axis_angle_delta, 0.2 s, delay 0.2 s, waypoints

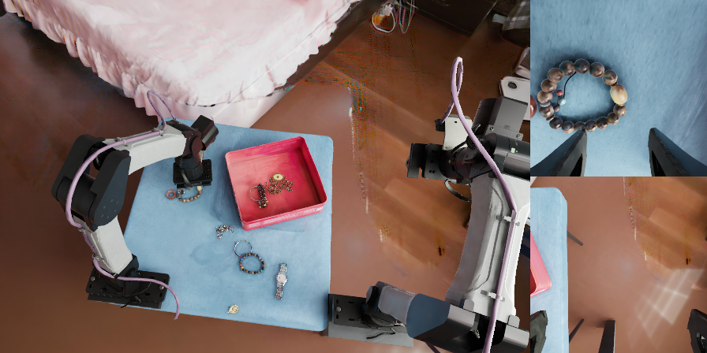R 278 -360 312, 47 -2 -88, -2 -100 1, 90. L 288 193 49, -3 1 -100, 24 -97 -2, 40. Camera -104 -30 908, 46 3 -89, 11 -99 2

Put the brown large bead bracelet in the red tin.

right position: 0.0 0.0 0.0
left position: 0.4 0.1 -0.1; rotation: -0.57 -0.82 0.09 1.2; gripper: 4.0
